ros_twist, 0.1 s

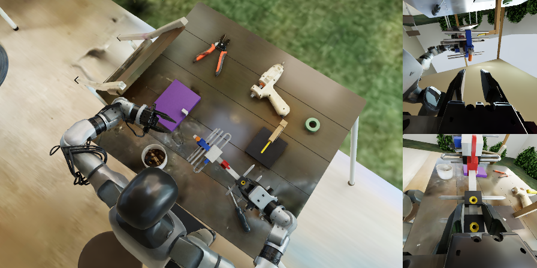R 264 -150 132, 16 90 -40, 98 -11 14, 30. L 259 141 203, 27 -96 0, 95 27 16, 28. Camera 51 -151 1237, 23 19 -96, 61 -79 -1

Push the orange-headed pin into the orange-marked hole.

right_twist: {linear: {x: 0.077, y: -0.091, z: -0.001}, angular: {x: -0.33, y: 0.15, z: -0.35}}
right_gripper: {position: 0.000}
left_twist: {linear: {x: -0.001, y: -0.003, z: -0.004}, angular: {x: 0.00, y: 0.00, z: 0.00}}
left_gripper: {position: 0.028}
